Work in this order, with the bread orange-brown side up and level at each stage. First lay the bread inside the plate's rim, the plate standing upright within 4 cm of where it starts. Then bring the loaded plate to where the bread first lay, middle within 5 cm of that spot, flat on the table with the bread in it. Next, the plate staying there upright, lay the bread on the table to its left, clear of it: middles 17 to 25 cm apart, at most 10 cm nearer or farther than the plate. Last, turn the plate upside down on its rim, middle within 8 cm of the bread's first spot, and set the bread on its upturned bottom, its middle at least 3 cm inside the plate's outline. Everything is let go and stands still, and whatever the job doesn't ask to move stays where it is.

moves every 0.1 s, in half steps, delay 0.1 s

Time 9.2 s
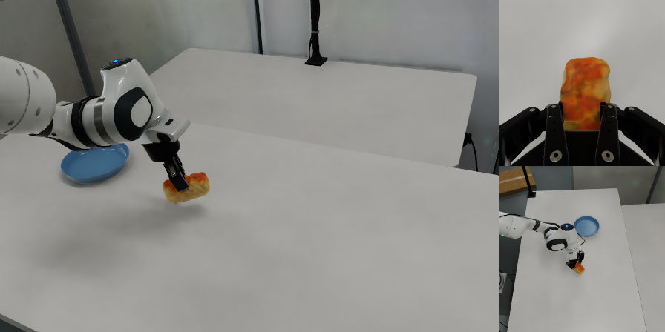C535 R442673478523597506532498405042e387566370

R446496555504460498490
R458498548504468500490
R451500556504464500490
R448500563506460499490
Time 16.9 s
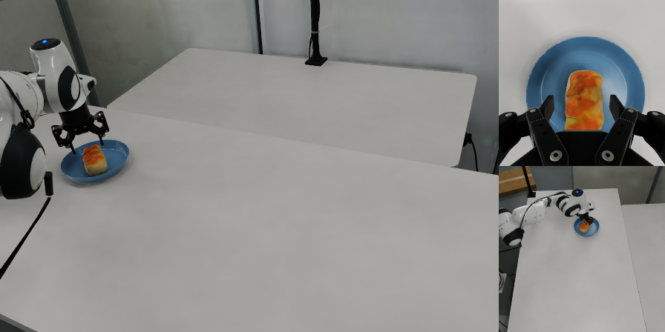C535 R363672534497598521591494540076e378593402

R431492460498504467487
R442502461496504468488
R444504460496504468487
R450500463497504470487
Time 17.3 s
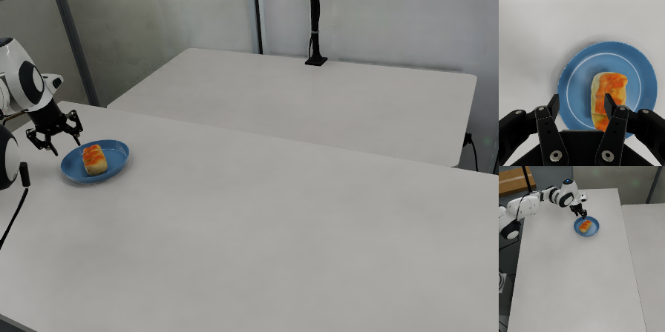C535 R352672530512597520590481539062e369591401

R459498467498504471488
R466498471498504476500
R480506479499504478484
R493512488501504481484
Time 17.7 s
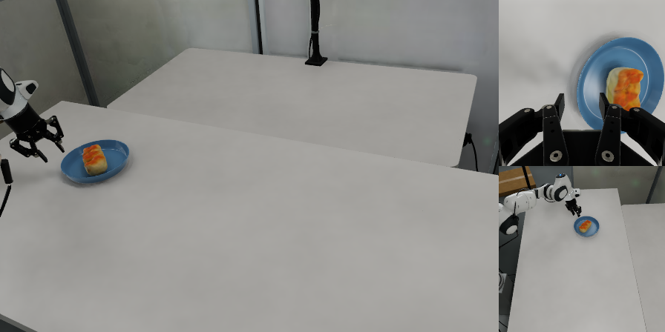C535 R344673525525595518587470538049e363591400

R500516496500502484486
R502522499500502487500
R500524500500502487500
R496526502500502487500
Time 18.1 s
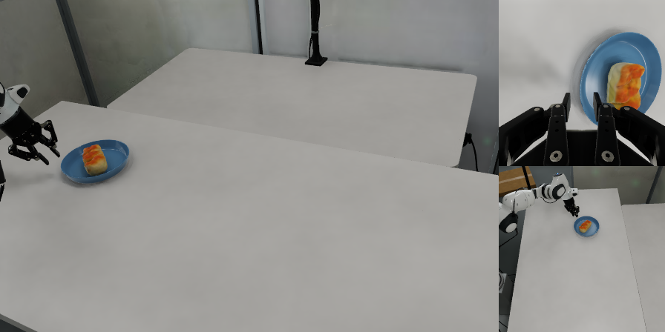C535 R345675524533593517585463537034e359592400

R493524504500502487500
R492520507500500491500
R494512510
R495506512
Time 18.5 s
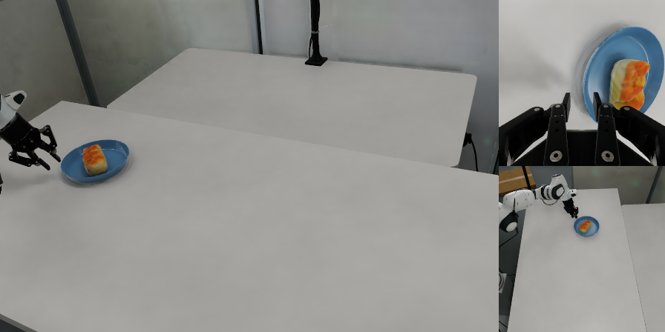C535 R344678523537591516583459537034e358593401

R498502513
R496502514
R495502512
R494504510
